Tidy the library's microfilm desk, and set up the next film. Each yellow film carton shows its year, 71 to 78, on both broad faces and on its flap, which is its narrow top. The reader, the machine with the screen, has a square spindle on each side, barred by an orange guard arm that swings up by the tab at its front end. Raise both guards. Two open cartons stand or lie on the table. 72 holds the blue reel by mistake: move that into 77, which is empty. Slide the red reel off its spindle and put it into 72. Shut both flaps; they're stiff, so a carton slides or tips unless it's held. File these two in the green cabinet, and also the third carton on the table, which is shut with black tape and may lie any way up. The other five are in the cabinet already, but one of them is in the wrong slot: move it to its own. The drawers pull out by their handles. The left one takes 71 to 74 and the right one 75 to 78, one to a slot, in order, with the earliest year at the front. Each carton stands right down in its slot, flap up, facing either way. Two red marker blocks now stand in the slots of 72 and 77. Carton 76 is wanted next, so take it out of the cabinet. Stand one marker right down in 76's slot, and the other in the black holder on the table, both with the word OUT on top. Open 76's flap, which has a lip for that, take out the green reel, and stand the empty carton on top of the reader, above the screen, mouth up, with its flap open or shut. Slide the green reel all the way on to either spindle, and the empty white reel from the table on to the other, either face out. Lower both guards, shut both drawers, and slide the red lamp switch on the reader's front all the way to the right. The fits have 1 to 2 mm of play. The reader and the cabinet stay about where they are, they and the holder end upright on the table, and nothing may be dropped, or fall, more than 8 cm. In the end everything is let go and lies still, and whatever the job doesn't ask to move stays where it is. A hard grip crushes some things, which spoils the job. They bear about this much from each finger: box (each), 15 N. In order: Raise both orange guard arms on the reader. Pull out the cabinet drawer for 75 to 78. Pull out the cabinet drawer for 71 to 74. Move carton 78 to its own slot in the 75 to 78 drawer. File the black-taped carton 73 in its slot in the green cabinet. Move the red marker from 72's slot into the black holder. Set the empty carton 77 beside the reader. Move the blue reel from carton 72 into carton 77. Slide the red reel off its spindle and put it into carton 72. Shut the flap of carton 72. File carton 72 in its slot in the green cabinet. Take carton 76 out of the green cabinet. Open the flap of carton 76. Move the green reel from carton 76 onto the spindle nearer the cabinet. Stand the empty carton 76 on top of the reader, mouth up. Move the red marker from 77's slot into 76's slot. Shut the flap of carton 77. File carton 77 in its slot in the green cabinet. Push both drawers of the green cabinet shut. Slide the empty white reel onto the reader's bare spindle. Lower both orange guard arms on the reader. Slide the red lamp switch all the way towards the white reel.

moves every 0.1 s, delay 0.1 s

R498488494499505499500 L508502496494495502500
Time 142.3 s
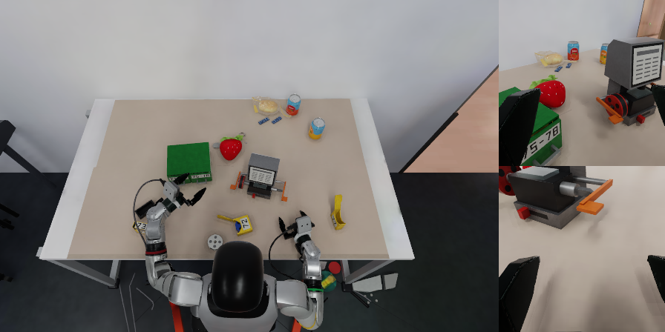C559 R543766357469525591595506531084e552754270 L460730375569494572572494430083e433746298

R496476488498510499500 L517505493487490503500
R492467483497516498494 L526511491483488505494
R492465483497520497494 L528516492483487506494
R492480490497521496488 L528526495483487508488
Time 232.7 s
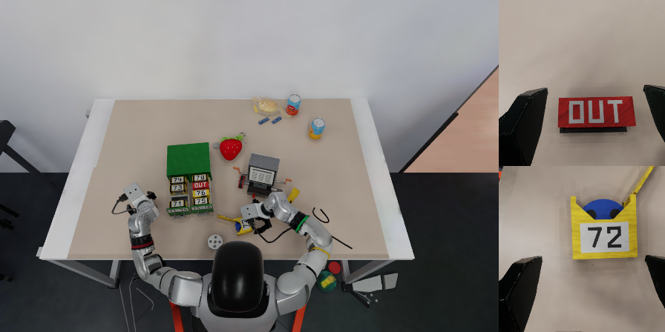C559 R505765347454588486470500596080e557721319 L401756368451566557576501564073e427737302

R500492511
R500491509e500492502
R499491508502501502500e500492502
R498491507502502503500
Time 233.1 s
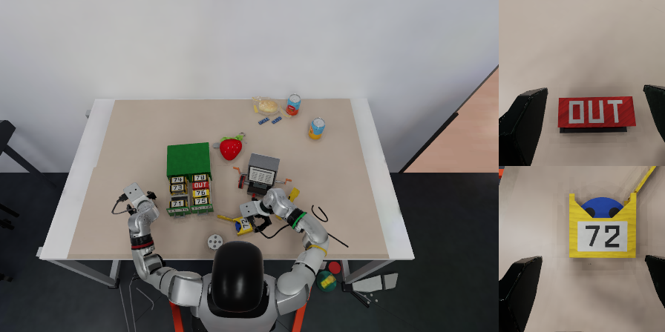C559 R506765348456588482467503594080e554720321 L401756368451566557576501564073e427737302

R499491507502503503500
R498491506502502503500
R499494504
R499496502
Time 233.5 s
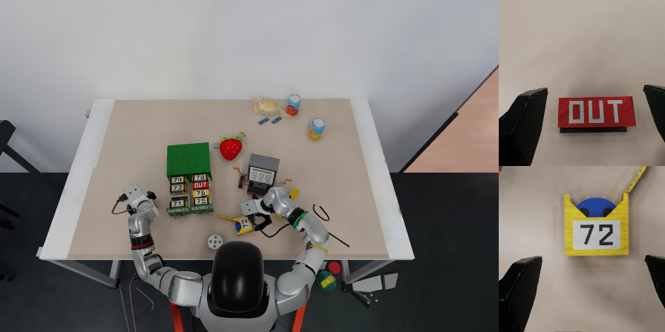C559 R506763349454587483469502595080e554719321 L401756368451566557576501564073e427737302

R499498502
hold
hold
hold
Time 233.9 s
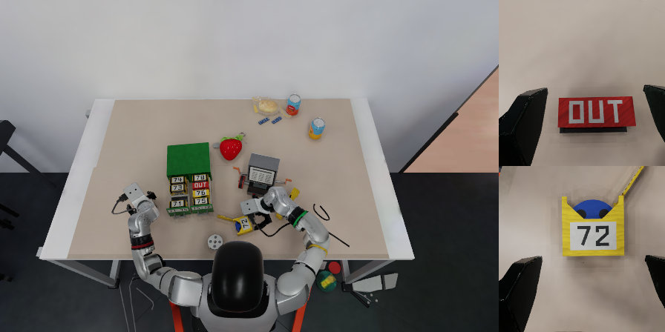C559 R506763350453587484469501595080e554719321 L401756368451566557576501564073e427737302

hold
R498509500
R495517500
R497516500
R499517499
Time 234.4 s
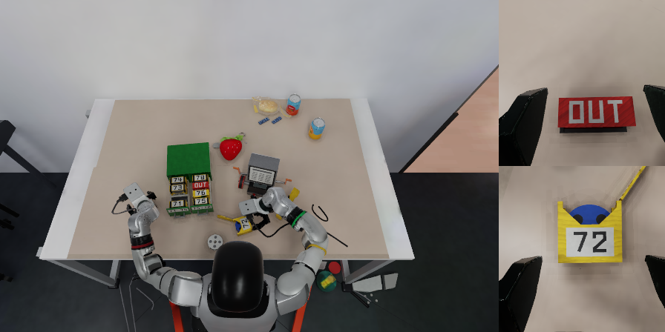C559 R504765350452586484469500595080e553720321 L401756368451566557576501564073e427737302

R498517498
R497518497500501498500
R499513497
R500512497
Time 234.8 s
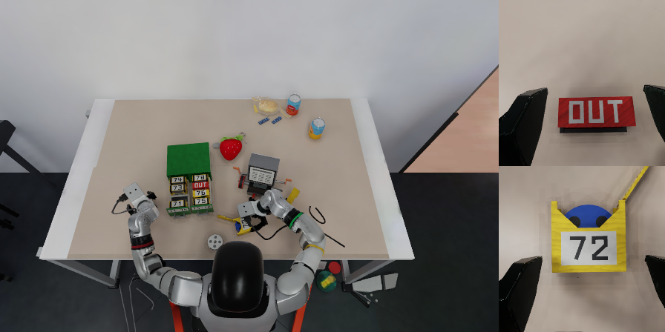C559 R502769350452586485470500595080e552722321 L401756368451566557576501564073e427737302

R498511496
R497512496
R498512496
R499512496
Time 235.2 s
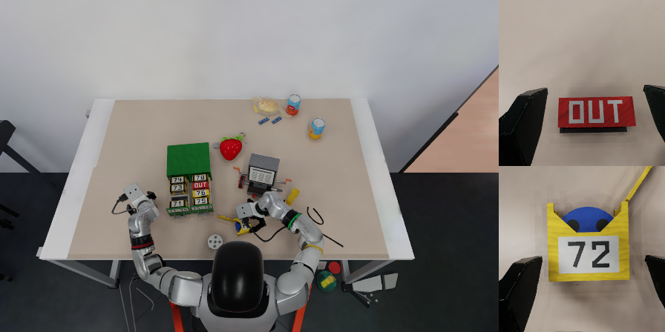C559 R501771350452587486470500595080e551724321 L401756368451566557576501564073e427737302

R500511497
R501508497
R502506497
R502505497499499499495
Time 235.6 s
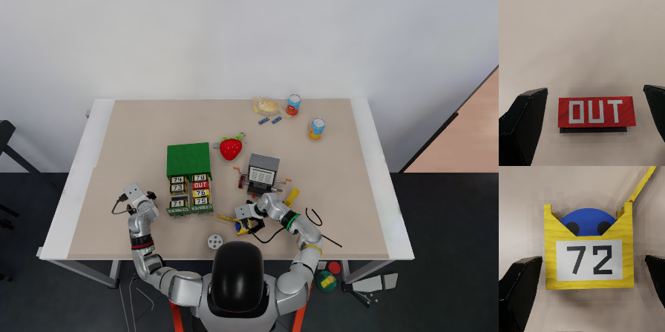C559 R500773350452587486470500596080e550725321 L401756368451566557576501564073e427737302

R502505497499499499495
R502505497499499498494
R501504497499499499494
R501502498499500499494
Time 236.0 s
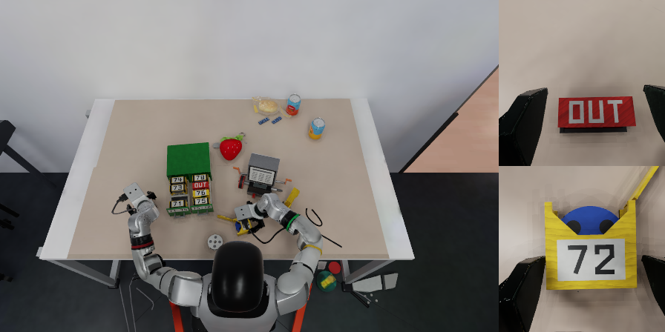C559 R500774349453587485470500595074e550725321 L401756368451566557576501564073e427737302

R500501499499500500494
R500500500500500500494
R500500500500500500494
R500500500500500500494
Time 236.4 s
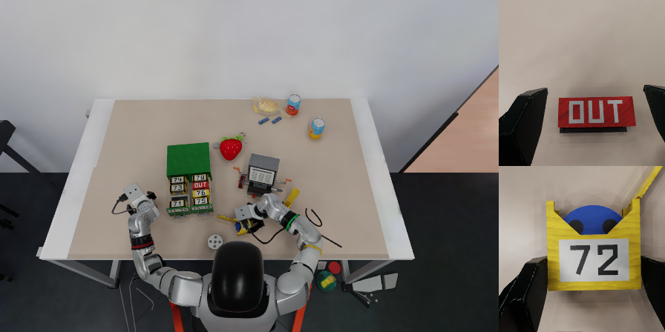C559 R500774349453587485470501595065e550725321 L401756368451566557576501564073e427737302

R500500500500500500494
R500500500500500500495
hold
hold
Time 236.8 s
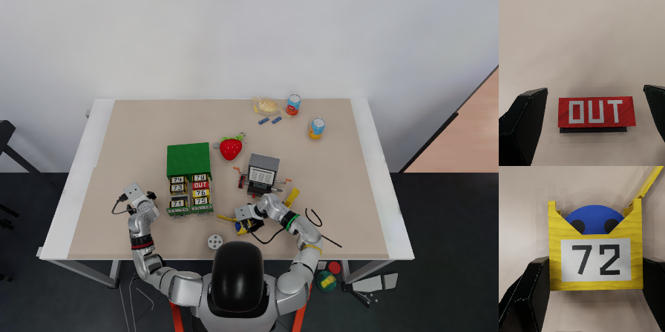C559 R500774349453587484470501595062e550725321 L401756368451566557576501564073e427737302

R500500500500500500507
hold
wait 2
R500490500 L502498497507506500500
R500480500 L504496494513511499500
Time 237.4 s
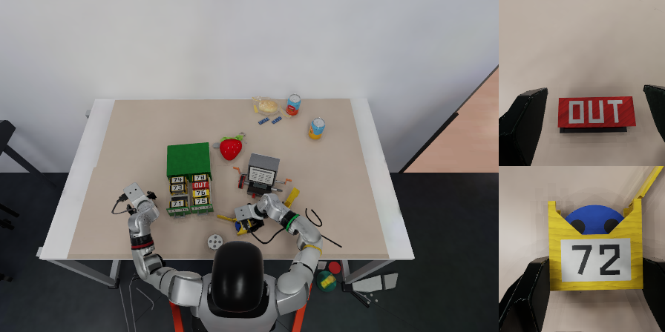C559 R501774349454587484470501595062e551725321 L401756368452566558577501564073e426737300

R498475502502501507500 L505492492518514499500
R494474503504502515500 L506485495520514499500
R491478504506503520500 L508484494520514499500
R489481504507502521500 L511485493520515498500
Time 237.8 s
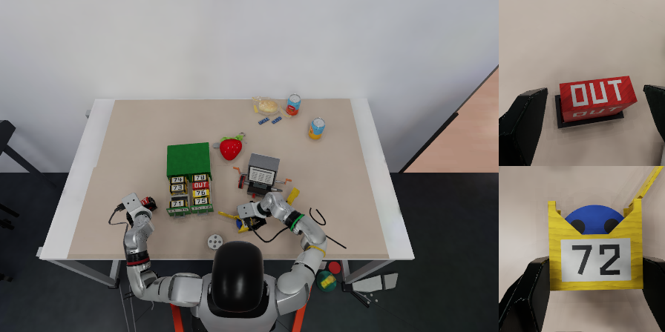C559 R501768349447584488472496596062e554724320 L404756364465556575586488550073e424740288

R488483505508502522500 L515486491519515497500
R487484507508502522500 L518485490519515497500
R486484508508502521500 L527485488517515495495
R484484511509502521500 L533486487515516493495
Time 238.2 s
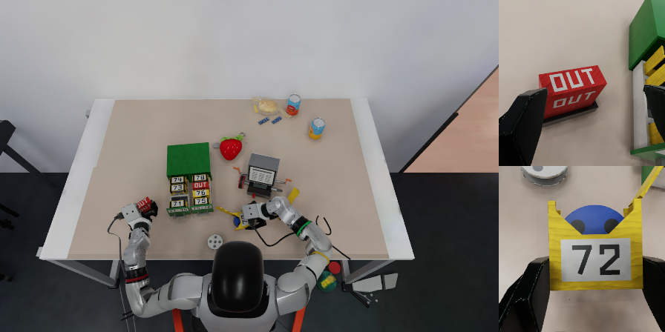C559 R498765351429570496478482596062e558727315 L410753361483540590592473529072e426742277

R488488509507502515500 L524488491510511495494
R489489509506501513500 L526491493507509494494
R488488510505501512500 L533495492505508492494
R487489512506502513500 L540497490504509490494
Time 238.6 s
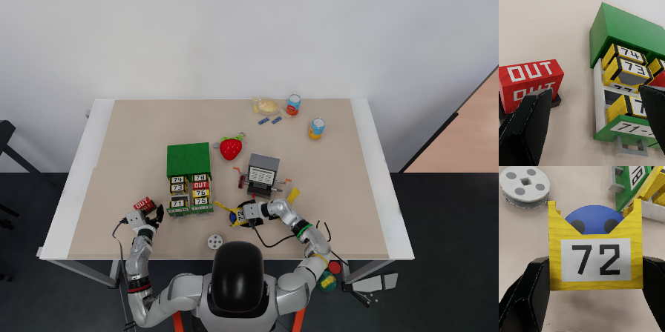C559 R494762353418557502483471594062e557731314 L420750357499530595592463513064e428744271

R492491509504502509500 L528497492502506493494
R497494505503501505500 L529500494500506493494
R499495503 L534503494499506491494
R498496502 L542504493499508489494
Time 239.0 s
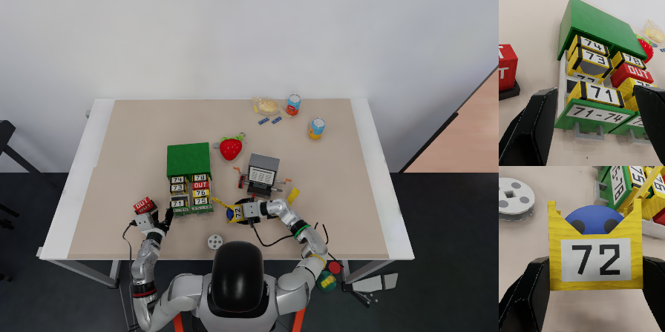C559 R492761356414550505486466593062e556733314 L431748355509526596589454504056e431746268

R499497501 L531504494499506492494
R499496501 L532505495499506491494
R499497501 L536506496499506489494
R499498500 L544506496499508487494
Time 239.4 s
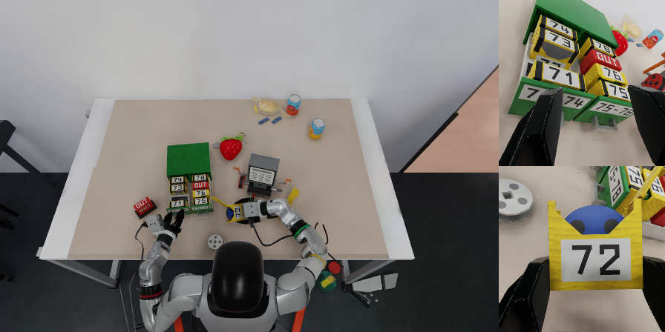C559 R491760356413549506487466593062e556733314 L442748354518524595583445498048e435749268

L532504497499506491494
L533504498499507491494
L538505499499508489494
L545506499500509487494
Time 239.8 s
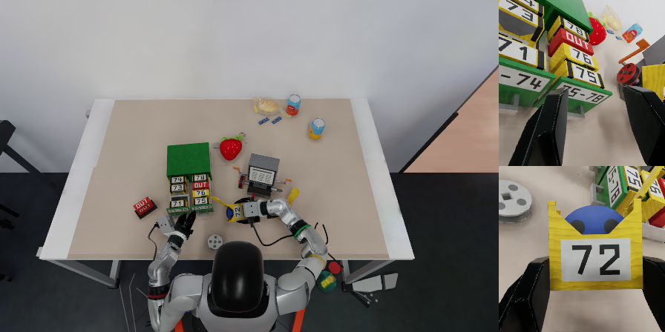C559 R491760356413549506487465593062e556733314 L454749353528522594576436492040e439752268

L531505498499507491494
L530505499500507492494
L533505499500508491500
L534506499500508490500
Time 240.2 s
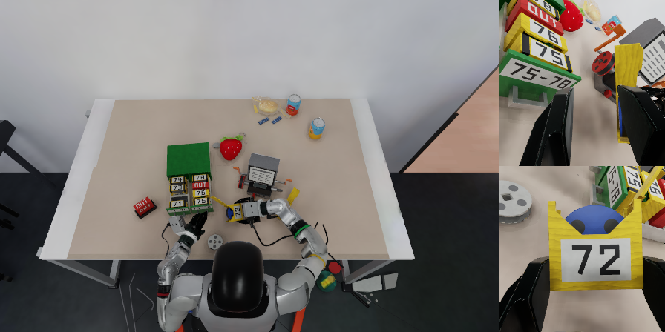C559 R491760356413549506487465593062e556733314 L465750353538517591567428486032e444754269

L529506499500507491500
L520505498500505494500
L517504498500505495500
L517503498500505495500
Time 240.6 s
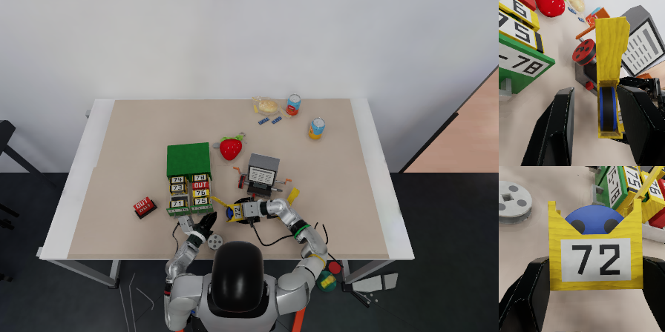C559 R491760356413549506487465593062e556733314 L473751353545513588560423481032e448756270

L517503499500504495500
L515503499500504495500
L514503498500504496500
L514503498500504496500
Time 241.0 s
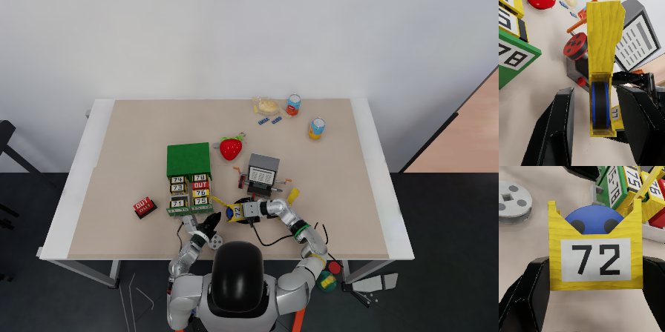C559 R491760356413549506487465593062e556733314 L477751353549511587557420478032e449756270

L514502498500503495500
L513502498500503495500
L510501498499503497500
L508501498499502498500
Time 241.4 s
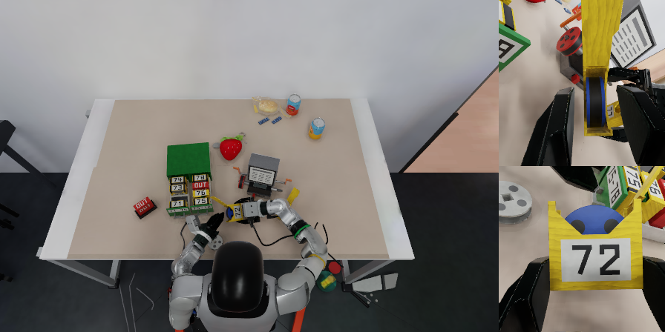C559 R491760356413549506487465593062e556733314 L480752353551509586553419476032e450757271

L506501497
L506501497
L506501497
L506501497
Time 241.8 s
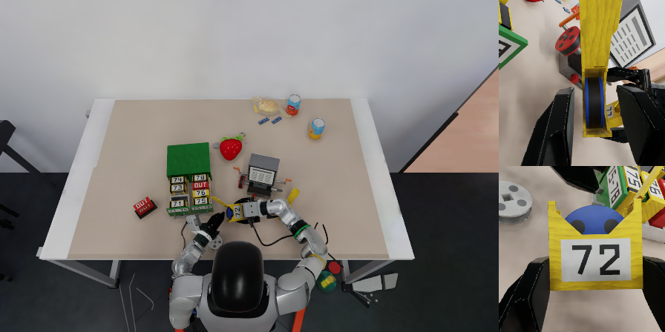C559 R491760356413549506487465593062e556733314 L480752353551509585553419476032e451757271

L504501497
L503500498
L502499499
hold
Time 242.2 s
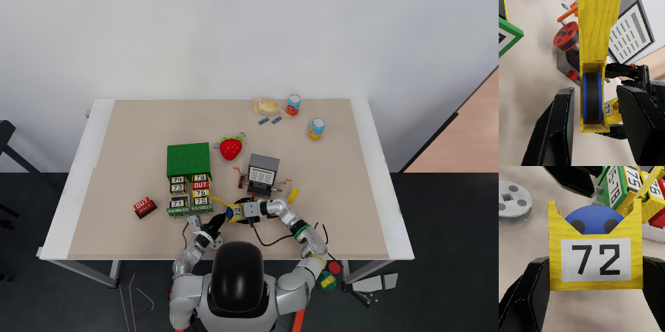C559 R491760356413549506487465593062e556733314 L481752353552509585552418476032e451757271

hold
hold
L502502502502499501500
L504505505504499502500
L506507507503499503500
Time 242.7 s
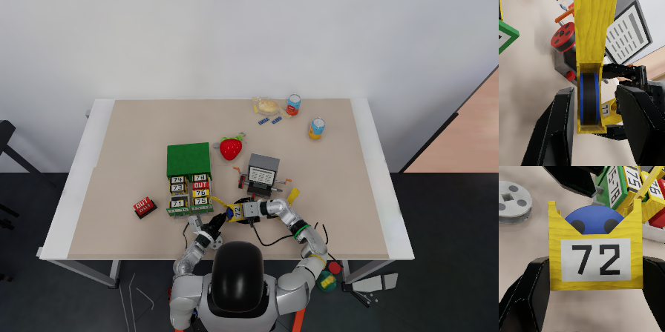C559 R491760356413549506487465593062e556733314 L482752353552507585552418475032e451757271

L506507507
L507503506
L507503505
L506504505
